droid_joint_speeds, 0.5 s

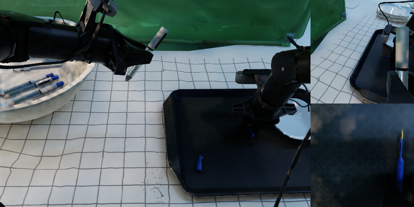R joints 13 114 -75 -1 45 12, 402 -209 17, 16 0 -99, 3 -100 0, 25. L joints -8 102 -73 -80 56 101, 412 59 219, 33 -87 -37, -92 -38 9, 13. Camera 9 48 518, 67 -3 -74, -1 -100 3

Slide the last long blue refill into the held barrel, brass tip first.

[0.00, -0.02, -0.03, 0.00, 0.04, 0.00, 1.00, 0.00, 0.00, 0.00, 0.00, 0.00, 0.00, 1.00]
